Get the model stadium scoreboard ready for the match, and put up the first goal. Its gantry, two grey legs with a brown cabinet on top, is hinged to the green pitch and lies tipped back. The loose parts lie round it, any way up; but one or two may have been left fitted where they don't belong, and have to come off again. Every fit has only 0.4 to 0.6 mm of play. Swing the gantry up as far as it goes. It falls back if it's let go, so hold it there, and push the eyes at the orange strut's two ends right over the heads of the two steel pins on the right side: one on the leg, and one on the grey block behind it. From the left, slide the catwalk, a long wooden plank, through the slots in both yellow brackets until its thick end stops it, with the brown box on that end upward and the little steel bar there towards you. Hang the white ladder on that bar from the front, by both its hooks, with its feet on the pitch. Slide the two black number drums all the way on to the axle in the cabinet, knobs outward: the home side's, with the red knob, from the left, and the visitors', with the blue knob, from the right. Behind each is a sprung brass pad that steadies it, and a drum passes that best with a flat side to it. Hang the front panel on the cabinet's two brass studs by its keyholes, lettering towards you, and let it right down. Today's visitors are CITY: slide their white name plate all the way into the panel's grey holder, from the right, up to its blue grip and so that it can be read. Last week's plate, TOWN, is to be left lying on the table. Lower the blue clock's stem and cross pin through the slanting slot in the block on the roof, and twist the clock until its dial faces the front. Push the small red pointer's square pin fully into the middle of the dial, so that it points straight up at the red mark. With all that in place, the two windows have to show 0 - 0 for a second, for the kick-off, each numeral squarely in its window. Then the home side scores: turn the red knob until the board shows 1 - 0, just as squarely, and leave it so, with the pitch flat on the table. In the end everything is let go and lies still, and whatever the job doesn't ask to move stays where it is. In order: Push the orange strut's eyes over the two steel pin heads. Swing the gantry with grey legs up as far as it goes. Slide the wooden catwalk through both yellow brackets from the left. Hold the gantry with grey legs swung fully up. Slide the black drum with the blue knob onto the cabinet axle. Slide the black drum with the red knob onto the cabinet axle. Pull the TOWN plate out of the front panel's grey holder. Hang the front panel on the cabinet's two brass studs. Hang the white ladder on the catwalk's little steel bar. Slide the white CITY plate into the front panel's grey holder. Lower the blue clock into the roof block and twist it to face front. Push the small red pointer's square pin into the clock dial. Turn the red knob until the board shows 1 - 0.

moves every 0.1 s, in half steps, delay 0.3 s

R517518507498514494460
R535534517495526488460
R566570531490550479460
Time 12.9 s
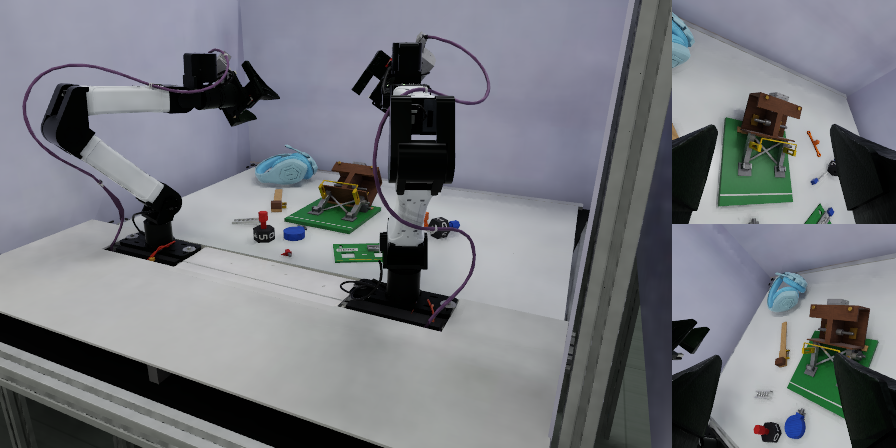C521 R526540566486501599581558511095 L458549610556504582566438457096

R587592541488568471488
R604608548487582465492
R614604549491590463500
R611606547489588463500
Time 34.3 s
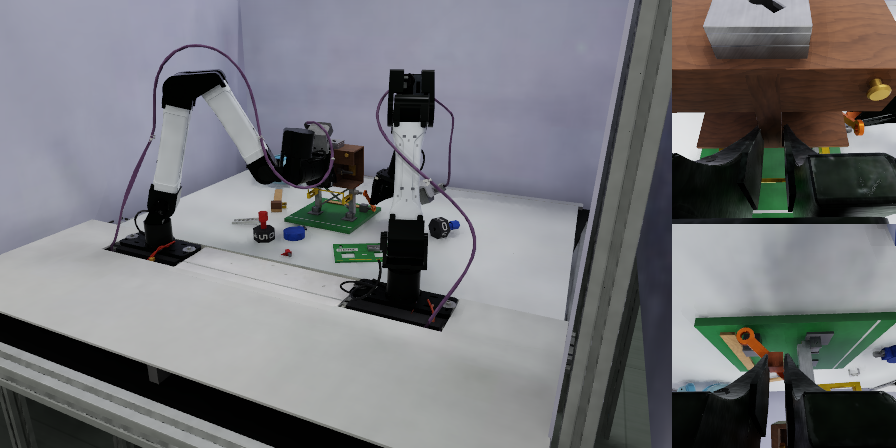C521 R532612597478597511452499412012 L503594598545506589589499455016

R492502501
R494502502
R494504500
R496504496
R496504496
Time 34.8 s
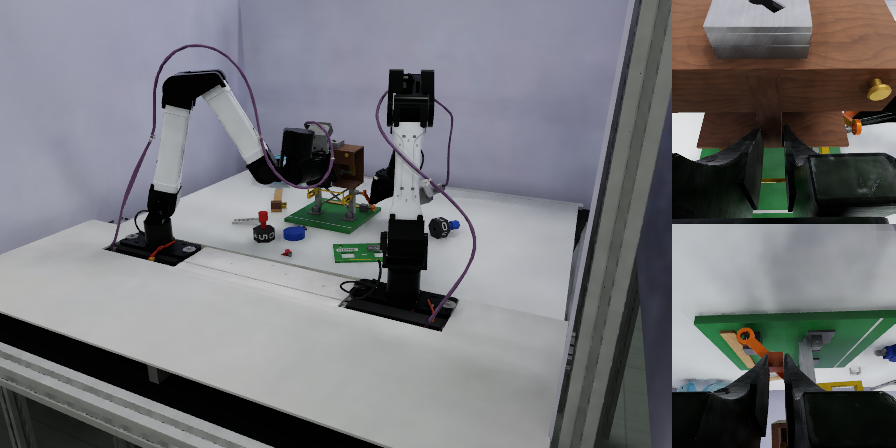C521 R532612597477597512452499412012 L503594598545506589589499455016

R498504496
hold
hold
hold
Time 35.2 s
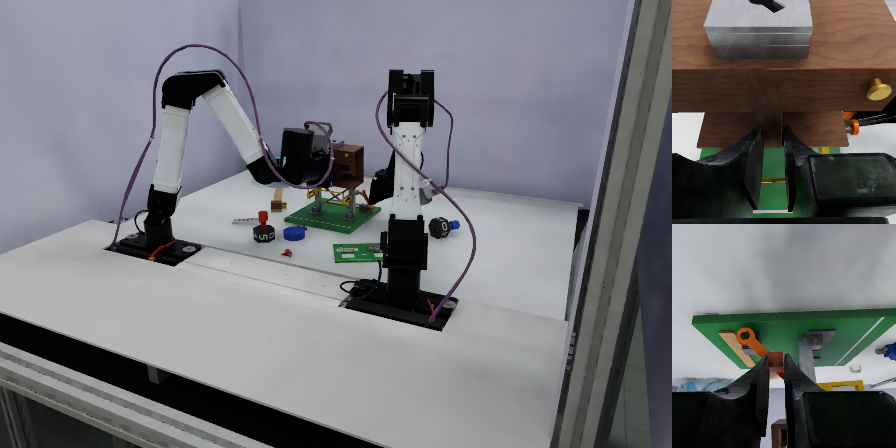C521 R531613597476596512452499413012 L503594598545506589589499455016

R500500498
R500500496
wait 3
R502496502
R500496502
R502496502
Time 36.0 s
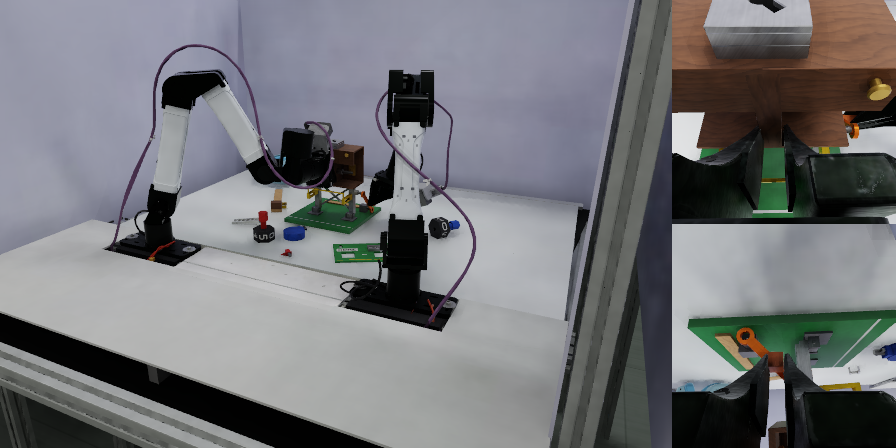C521 R531613597476596511452498413012 L503594598545506589589499455016

R502496502
R502496502
R500496502
R502496502
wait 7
R504496502
R508496503502502500490
R508496503
R506496502
R504496500
R504496500
R504496500
R502496500
R502496500
R502496500
R502496498
hold
hold
hold
hold
R498504498
R498504498
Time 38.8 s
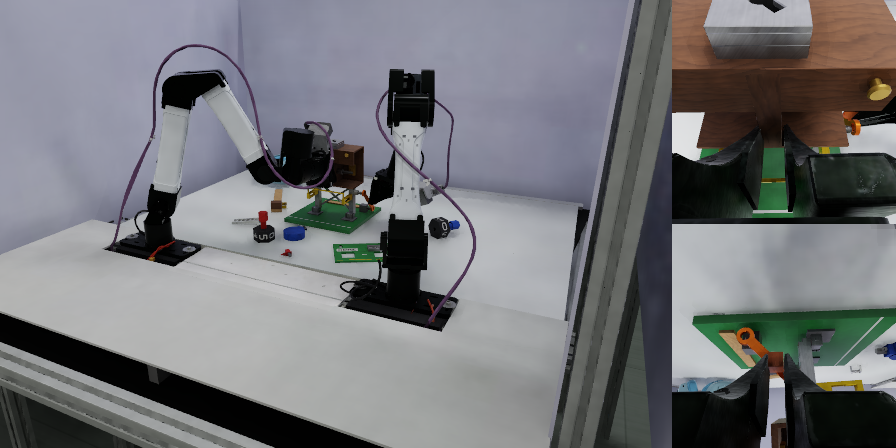C521 R532612597476596513451499413012 L503594598545506589589499455016

R498504498
R498504498
R496504498
R492504497498498500490
R494502500
R494502500
R496502500
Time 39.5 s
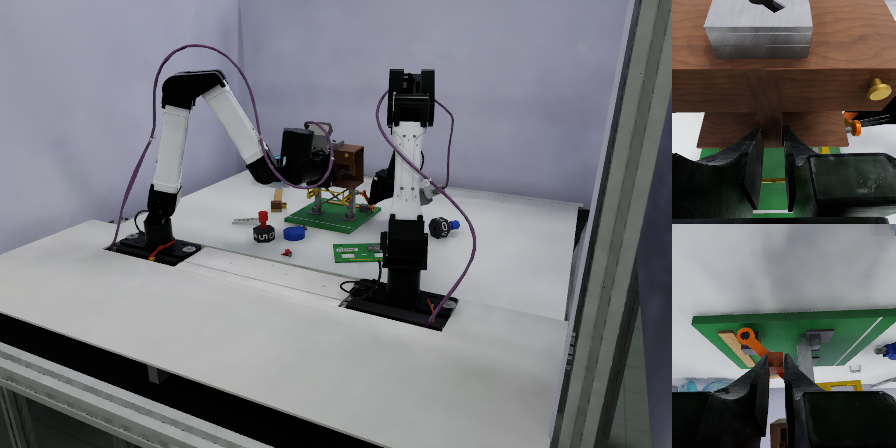C521 R531613597476596512451499413012 L503594598545506589589499455016

R496502500
R494502500
R496502500
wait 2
R496500502
R494500502
R494500502
R494500504498500502490
R494500504
R494500506
R492500505
R491500507
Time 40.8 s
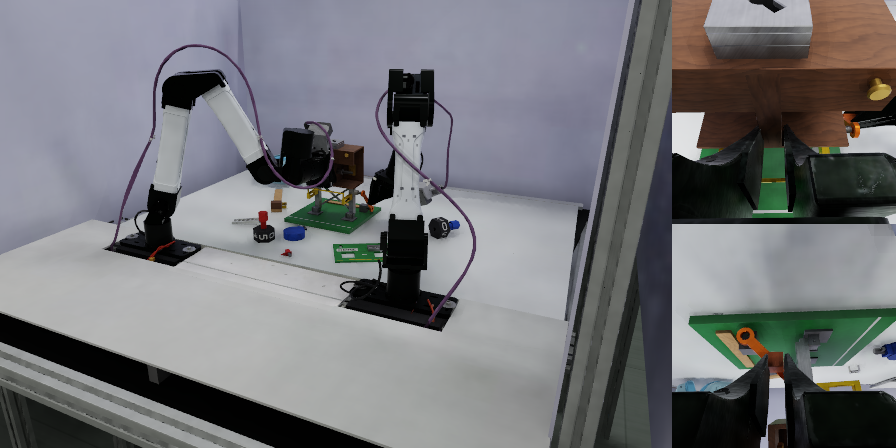C521 R531613597476596512452499413012 L503594598545506589589499455016

R491502507
R492502505
R491502507
R493502507
R493502507
R493504507
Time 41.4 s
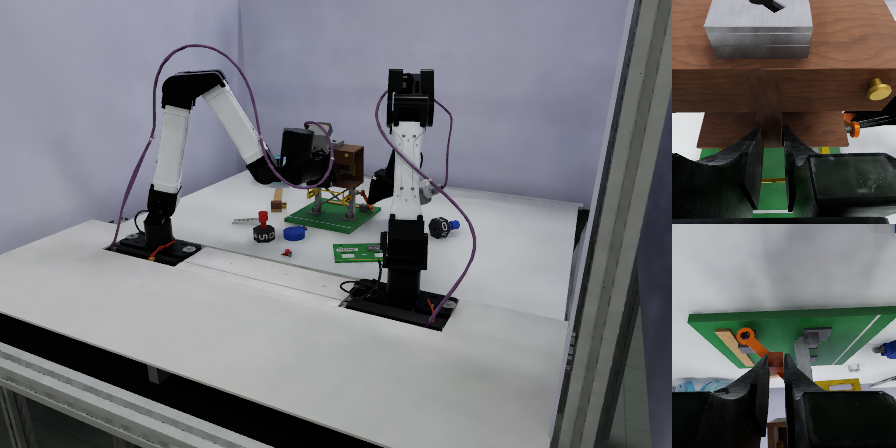C521 R531612597476596512452498412012 L503594598545506589589499455016

R493506507
R493504507
R493504507
R493504507
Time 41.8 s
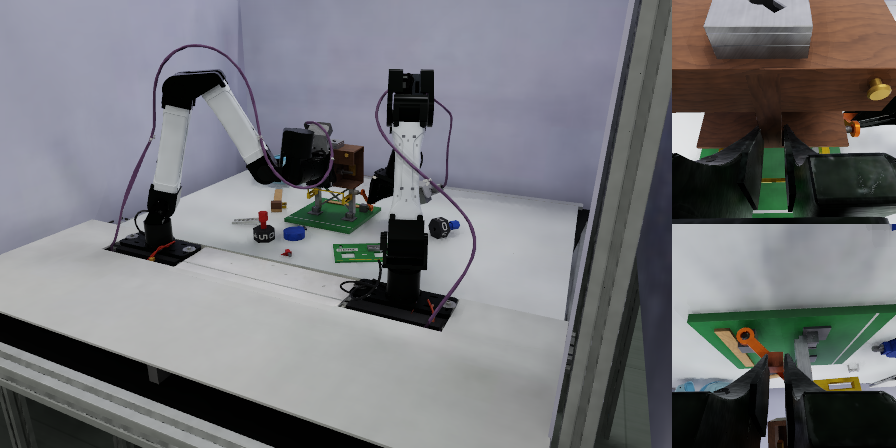C521 R531612597476596511452497413012 L503594598545506589589499455016

R493504507
R493502507
R496498506
R496496504504496502490
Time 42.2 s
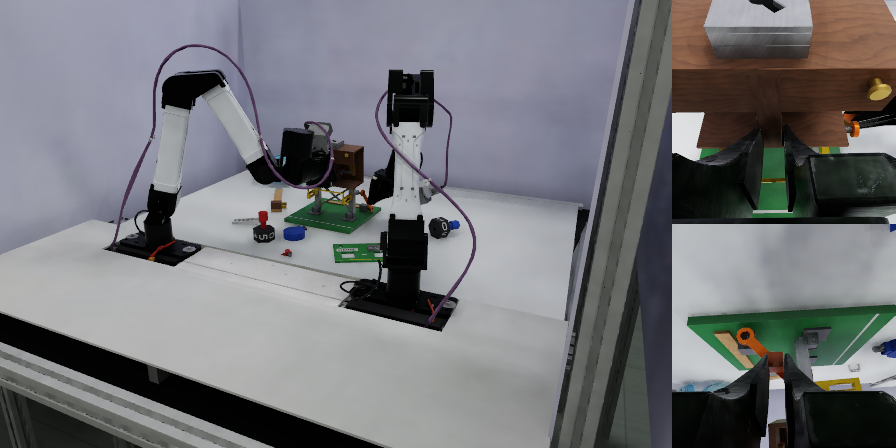C521 R531613597476596510451497413012 L503594598545506589589499455016

R498496504504496502490
R498496504504496502490
R496496504504496502490
R498496504504496502490
R498498504
R498498504
R496496504
R498496504
R500498504
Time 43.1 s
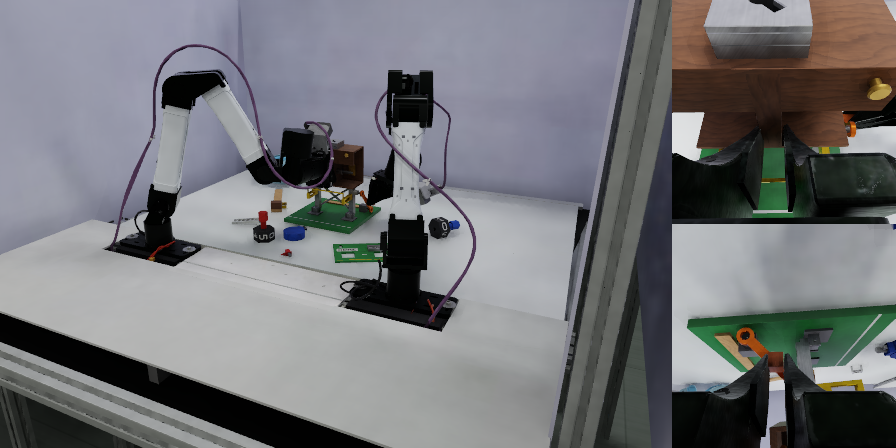C521 R530613597476597510450496413012 L503594598545506589589499455016

R504500502504500502490
R500498502
R498496502504498504490
R498496504
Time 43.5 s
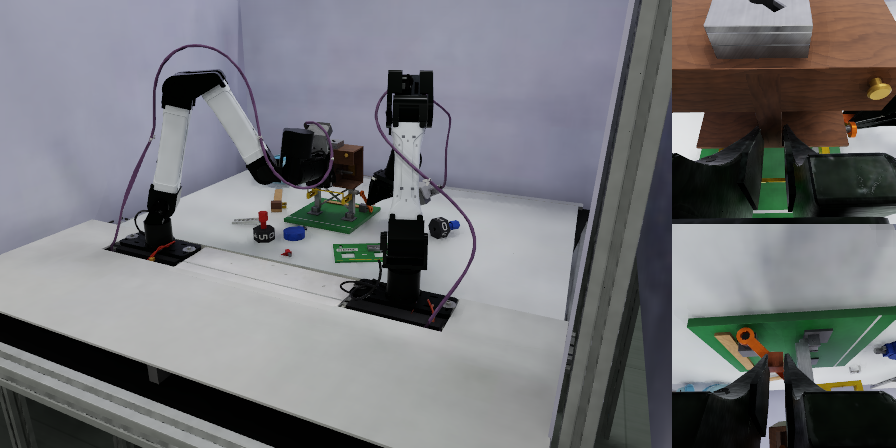C521 R530613597476597510451497413011 L503594598544506589590499455016

R498496504
R498496506
R497496508
R497496508
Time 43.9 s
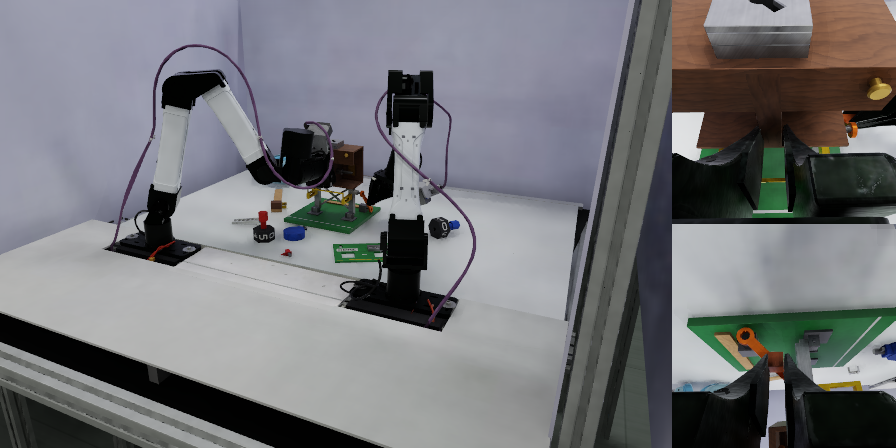C521 R530613597476597510452498412012 L503594598544506589590499455016

R497496508
R496498506
R494498504
R494498504
R494498502
R494498504
R494498506
R494498506
R494498506
R494498506
R494498506
R494498506
R494498506
R496498504
R496498502
hold
R509500493496506496490
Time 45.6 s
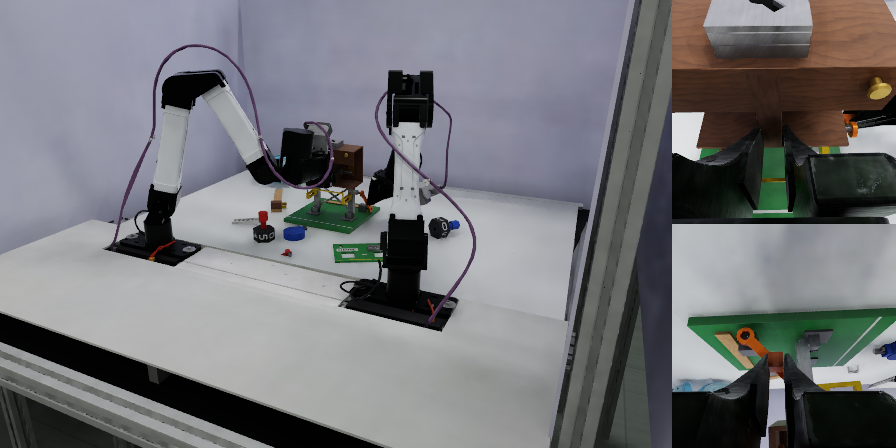C521 R530613597475596511453498412011 L502594598544506590590499456016

R513500489494506494490
R513500489494506496490
R513500491494506496490
R509500491494504496490
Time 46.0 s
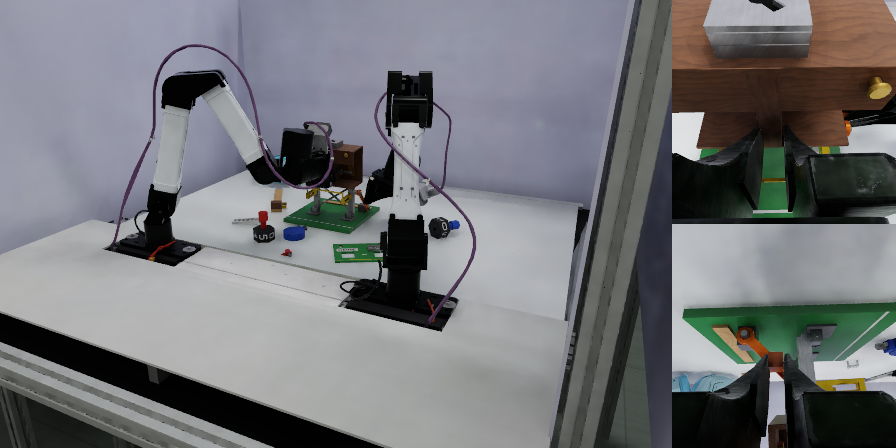C521 R528613599472595513454499411011 L502594598544506590590499456016

R509500493494504496490
R506500494496502496490
R504500494496502496490
R502500496
R502500498
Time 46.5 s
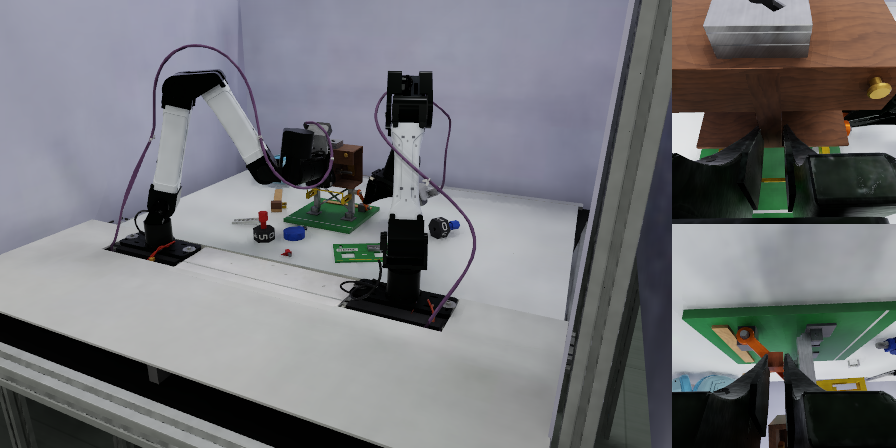C521 R528613599472595513453498412011 L502594598544506590590499456016

R500500498498498494490
R498500500498496494490
R496500502498496494490
R496500502498496494490
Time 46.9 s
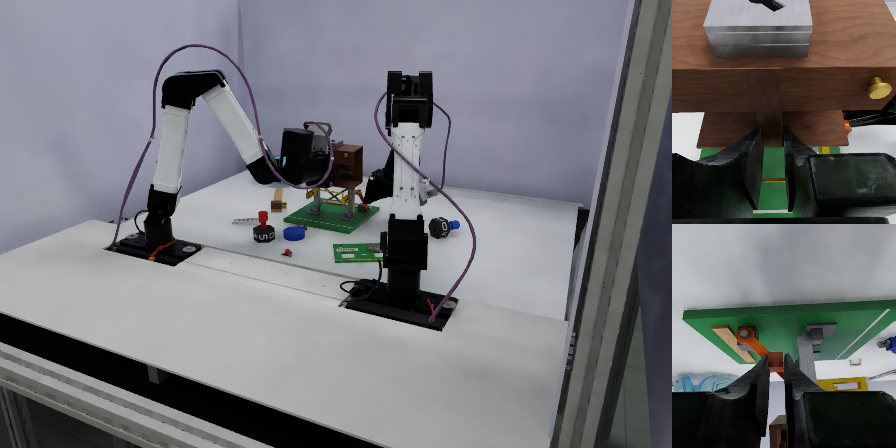C521 R528613599472595513452498412011 L502594598544506590590499456016

R496500502498496496490
R496500502498496494490
R496500502498496494490
R496500502498496496490
R496500502
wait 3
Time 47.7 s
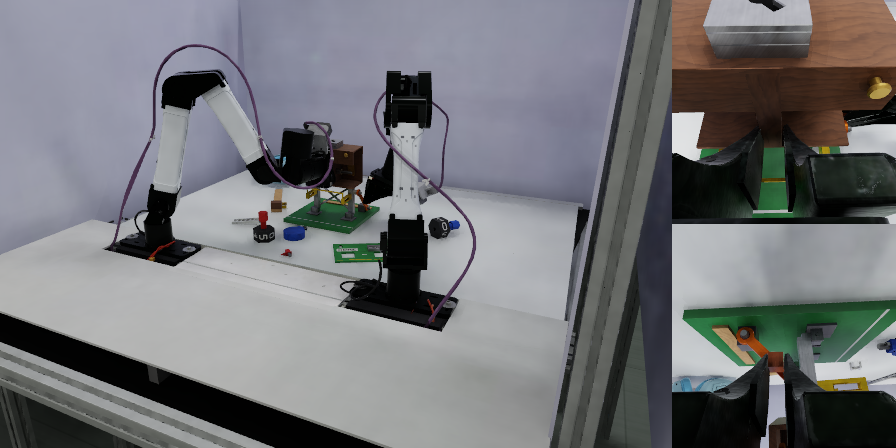C521 R528613599474596512453498412012 L502594598544506590590499456016

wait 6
R500500500
R502500498
R502500500
hold
R502498502
hold
R502500502
R502502502
R498502502502498502490
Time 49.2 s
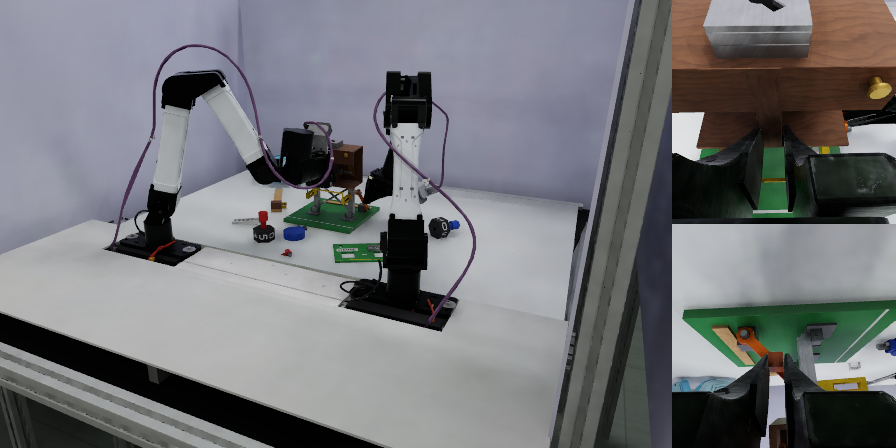C521 R528613599474596511453498412011 L502594598544506590590499456016

R494502502
R494502502
R494500502
R494500502
R494500502
R494500502
R494500502
R494500502
R494500502
R494500502
R496500502
R494500502
R494500502
R494500502
R496500502
R494500502
R494500502
R494500502
R496500502
R496500502
R494500502502498502514
R494500502502496502508
R496500502502498502507
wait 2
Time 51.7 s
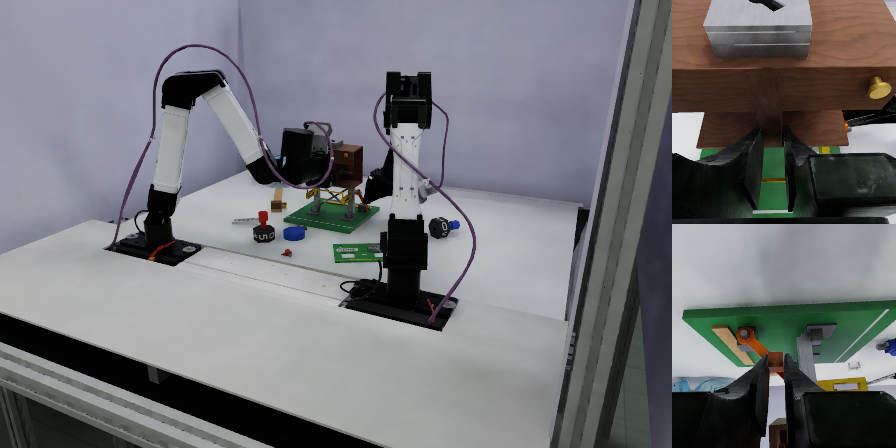C521 R528613599474596511454498411016 L502594598544506590590499456016

hold
R508484499 L504500506
R516466497 L505498514
R519448491504500500500 L505498514500500500524
R521432484508500501500 L503498512500500500524
R513420459526494500500 L491498491500496500520
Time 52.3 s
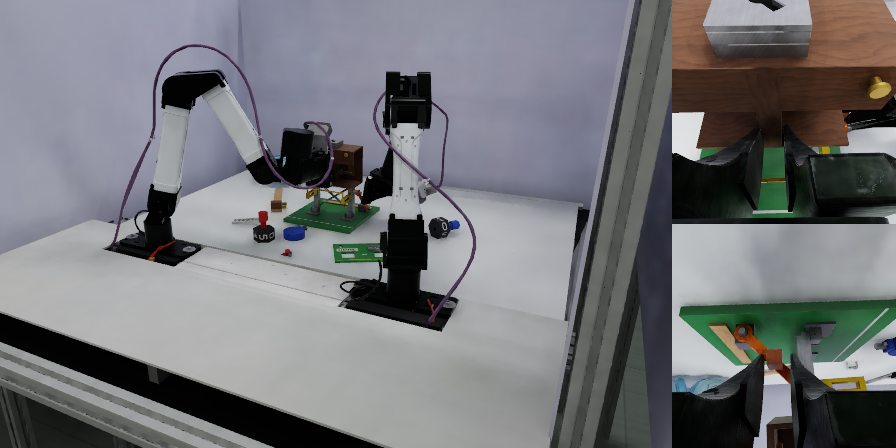C521 R527613599473596511455498411021 L502594598544506590590500456016

R507404434544488500500 L470498480500486498500
R500382404566482497500 L443510465498480506525
R493370385577476496500 L423520454495478512524
R497384391585476491540 L395508462487472515518
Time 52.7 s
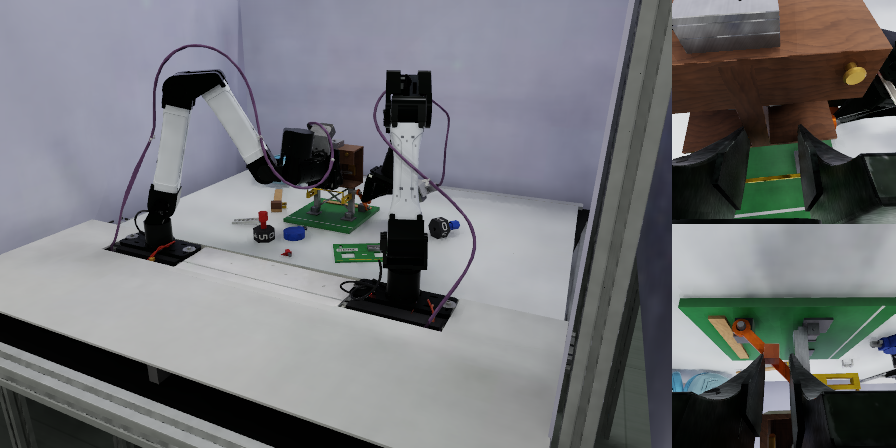C521 R527610598473595516458503409020 L505595597550508586586501449039

R506412400583480487540 L369494486485462517500
R512448419578482484540 L355476509483456513500
R515468435572486484533 L352464516483452509500
R519490463563490485529 L356472519483452509500
